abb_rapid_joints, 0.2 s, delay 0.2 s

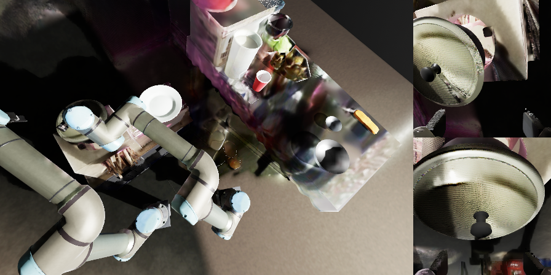R joints 136 -56 46 -125 -88 -2, 504 487 474, 45 54 -71, -77 64 0, 87. L joints 130 -75 53 -82 -115 19, 467 665 519, 43 -19 -88, -24 92 -31, 87. Camera 75 16 1185, 32 -14 -94, -17 -98 9
T_ROB_R: MoveAbsJ [136.1,-56.2,46.0,-125.2,-87.6,-1.9], vmax, fine, tool0;
T_ROB_R: g_MoveTo 86.9;
T_ROB_L: MoveAbsJ [129.7,-75.4,52.8,-81.5,-115.4,19.4], vmax, fine, tool0;
T_ROB_L: g_MoveTo 87.1;

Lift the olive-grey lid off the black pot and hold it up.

T_ROB_R: MoveAbsJ [136.1,-54.4,47.0,-128.2,-87.6,-2.0], vmax, fine, tool0;
T_ROB_R: g_MoveTo 60.2;
